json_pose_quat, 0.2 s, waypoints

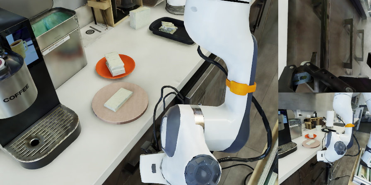R 345 239 100, 51 -34 -79, -85 -5 -53, 88. Camera 108 590 790, 47 -56 -68, -79 -61 -5
{"arm": {"position": [0.345, 0.239, 0.100], "rotation": [0.073, -0.654, 0.684, -0.315], "gripper": 0.088}}

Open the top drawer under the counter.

{"arm": {"position": [0.356, 0.250, 0.078], "rotation": [0.084, -0.650, 0.687, -0.315]}}
